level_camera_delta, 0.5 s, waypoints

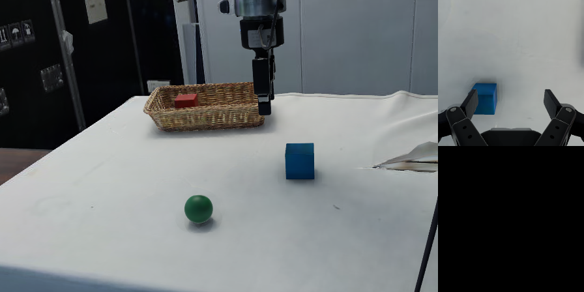R 64 280 847, 1 100 -1, 17 1 99, 88. Camera 388, -4 38 92, 100 9 0

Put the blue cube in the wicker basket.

R547522428501501501500
